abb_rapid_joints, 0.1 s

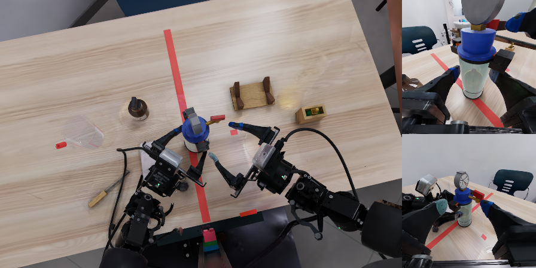R joints 3 46 -59 83 32 -2 39, 257 -56 161, 72 69 -6, 69 -72 1, 69. L joints -3 -10 28 50 5 -19 -42, 292 -5 91, 70 -72 -7, -72 -70 0, 60. Camera 148 15 779, 21 -5 -98, -21 -98 1
T_ROB_R: MoveAbsJ [2.9,45.7,-59.2,82.7,31.8,-2.1,39.3], vmax, fine, tool0;
T_ROB_R: g_MoveTo 68.6;
T_ROB_L: MoveAbsJ [-3.4,-9.5,28.3,49.8,5.4,-18.7,-41.9], vmax, fine, tool0;
T_ROB_L: g_MoveTo 59.9;

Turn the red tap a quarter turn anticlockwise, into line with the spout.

T_ROB_R: MoveAbsJ [1.5,46.3,-59.4,84.2,31.2,-3.4,39.7], vmax, fine, tool0;
T_ROB_R: g_MoveTo 70.2;
T_ROB_L: g_MoveTo 18.8;
